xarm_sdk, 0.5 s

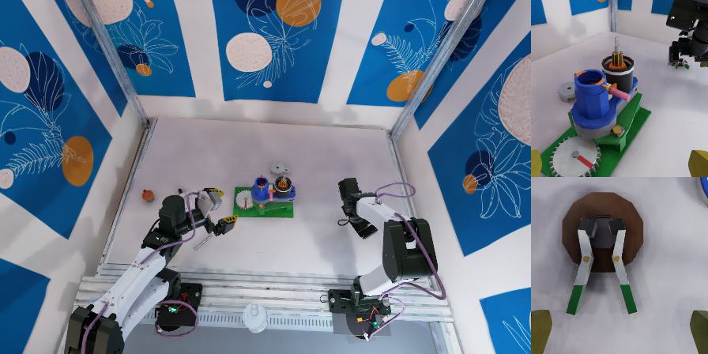R 281 -349 38, 20 -45 -87, -89 -46 3, 85. L 233 135 201, 55 -80 -24, -82 -57 0, 88. Camera -165 18 991, 55 0 -84, 4 -100 3
right.set_servo_cartesian([281.0, -349.2, 37.9, 177.9, -29.5, -61.8])
right.set_gripper_position(773)
left.set_servo_cartesian([233.3, 134.7, 201.0, 179.7, -76.2, -55.1])
left.set_gripper_position(808)

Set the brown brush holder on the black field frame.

right.set_servo_cartesian([292.5, -354.6, 23.0, 180.3, -29.5, -62.5])
right.set_gripper_position(775)
left.set_servo_cartesian([233.3, 134.7, 201.0, 179.4, -76.1, -54.8])
left.set_gripper_position(809)
